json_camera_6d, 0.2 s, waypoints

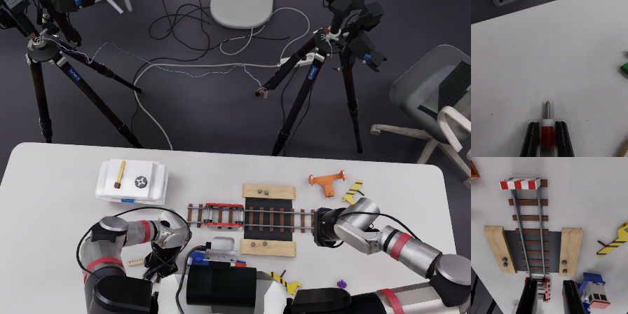R 263 238 1155, -23 28 93, -7 95 -30, 23. L -286 435 1270, -36 83 42, -86 -47 19, 12. Camera 1358, -1 -37 -93
{"right": {"position": [0.263, 0.238, 1.155], "rotation": [0.970, 0.135, 0.200, -0.070, 0.950, -0.305], "gripper": 0.023}, "left": {"position": [-0.286, 0.435, 1.270], "rotation": [-0.357, 0.294, -0.887, -0.861, -0.472, 0.190], "gripper": 0.012}}

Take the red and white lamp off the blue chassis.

{"right": {"position": [0.263, 0.238, 1.155], "rotation": [0.971, 0.136, 0.197, -0.071, 0.950, -0.305], "gripper": 0.024}, "left": {"position": [-0.287, 0.435, 1.271], "rotation": [-0.366, 0.301, -0.881, -0.861, -0.470, 0.197], "gripper": 0.028}}
